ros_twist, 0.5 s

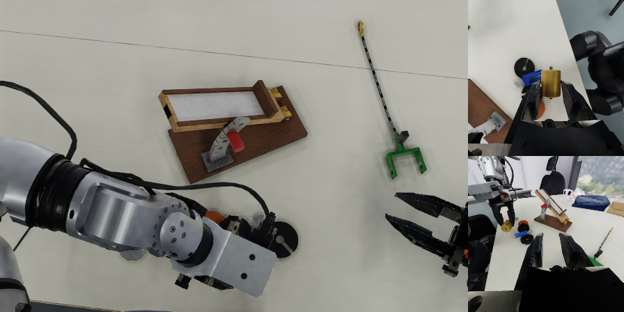R 229 -194 112, 39 91 -17, 92 -39 0, 24. L 149 -16 55, -6 -47 -88, -95 31 -10, 30. Camera 59 -22 681, 35 4 -94, 12 -99 0

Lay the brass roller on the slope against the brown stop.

right_twist: {linear: {x: 0.000, y: 0.000, z: 0.000}, angular: {x: 0.00, y: 0.00, z: 0.00}}
right_gripper: {position: 0.025}
left_twist: {linear: {x: 0.108, y: -0.038, z: 0.041}, angular: {x: -0.58, y: -0.35, z: 0.68}}
left_gripper: {position: 0.019}
